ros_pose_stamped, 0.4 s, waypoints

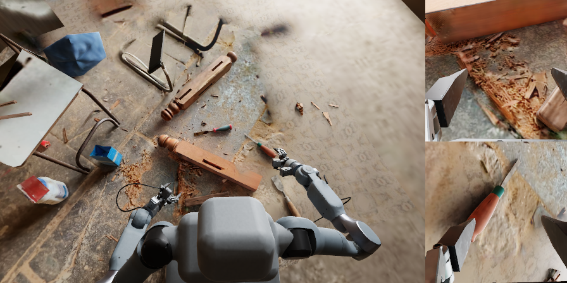R 449 -346 175, 63 27 -73, 75 3 66, 70. L 260 250 178, 59 -47 -65, -64 -77 -3, 83. Camera 51 40 1506, 35 -1 -94, -3 -100 0
right_pose: {position: {x: 0.4490, y: -0.3463, z: 0.1747}, orientation: {x: 0.614, y: 0.699, z: 0.333, w: 0.157}}
right_gripper: {position: 0.0700}
left_pose: {position: {x: 0.2601, y: 0.2503, z: 0.1777}, orientation: {x: 0.852, y: -0.317, z: 0.396, w: 0.129}}
left_gripper: {position: 0.0828}

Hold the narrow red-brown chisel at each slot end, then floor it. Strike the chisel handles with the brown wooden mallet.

right_pose: {position: {x: 0.4654, y: -0.3544, z: 0.1524}, orientation: {x: 0.342, y: 0.883, z: 0.248, w: 0.207}}
right_gripper: {position: 0.0688}
left_pose: {position: {x: 0.2346, y: 0.1940, z: 0.1479}, orientation: {x: 0.805, y: -0.428, z: 0.365, w: 0.186}}
left_gripper: {position: 0.0829}
